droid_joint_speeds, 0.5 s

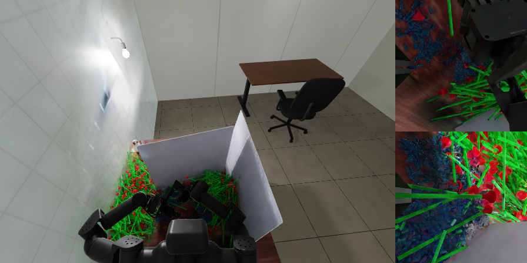R joints -43 -8 56 -91 -27 70 25, 408 131 99, 5 59 -80, 92 -33 -19, 6. L joints -39 64 -51 -123 126 60 31, 272 102 185, -4 -60 -80, -46 -70 55, 3. Camera -60 -59 1338, 69 3 -73, 2 -100 -2

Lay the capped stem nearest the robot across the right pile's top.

[0.43, 0.08, -0.64, -0.28, -0.48, 0.29, -0.69, 1.00, 0.00, 0.00, 0.00, 0.00, 0.00, 0.00, 0.00, 1.00]
